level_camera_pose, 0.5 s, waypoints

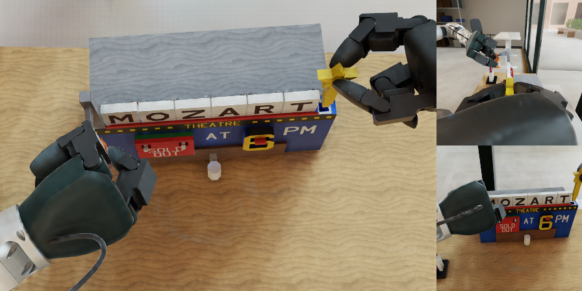R 115 596 259, -99 9 -7, -7 0 100, 8, tips -25 72 122, -24 88 121, -58 39 54. L -114 643 198, -4 60 80, 100 -1 6, 19, tips 13 68 124, 12 89 123, 46 35 50. Camera 880, 0 95 31, 100 0 0
R529649315401509493493500600008t500500500i500500500m500500500 L471661300496560580600499506019t500500500i500500500m500500500

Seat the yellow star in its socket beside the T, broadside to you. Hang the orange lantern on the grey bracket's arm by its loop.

R529653314401509493493500600000 L471661300496560580600499506011
